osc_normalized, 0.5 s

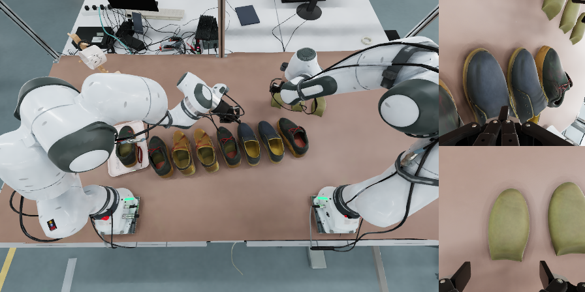R 570 -331 91, 17 -7 -98, -30 -95 1, 88. L 379 -74 151, -14 -69 -71, 17 -72 67, 0. Camera -48 16 931, 35 1 -94, 0 -100 -1

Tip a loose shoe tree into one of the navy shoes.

[0.045, -0.040, -0.125, -0.002, 0.004, -0.008, -1.00, 0.001, 0.002, -0.001, 0.000, 0.000, 0.000, 0.99]
